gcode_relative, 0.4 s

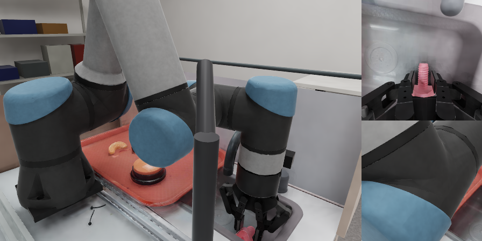R 238 -335 29, 2 3 -100, 19 -98 -3, 28. Camera -123 -502 404, 66 66 -36, 71 -71 0

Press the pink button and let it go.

G91 G1 X-1.8 Y1.1 Z29.6 A0.5 B-0.2 C-0.4 S27.7
